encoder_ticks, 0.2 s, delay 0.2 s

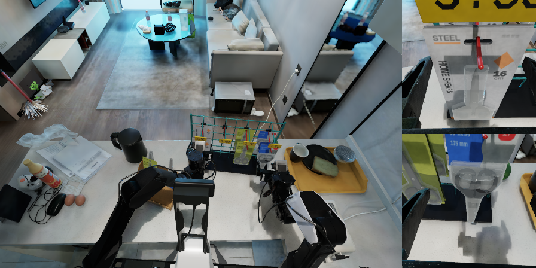R joints 7 89 -20 -68 -10 1, 407 -313 274, 94 -5 -33, -5 -100 0, 100. L joints -49 126 -80 -52 46 7, 494 1 283, 97 -5 -23, -5 -100 -1, 87. Camera -43 -19 1051, 62 2 -79, 6 -100 1
2126,3065,1816,1274,1934,2064,100,1495,3479,1139,1452,2570,2126,87

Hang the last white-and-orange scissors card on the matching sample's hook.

2126,3065,1816,1274,1934,2064,101,1495,3479,1139,1452,2570,2126,101
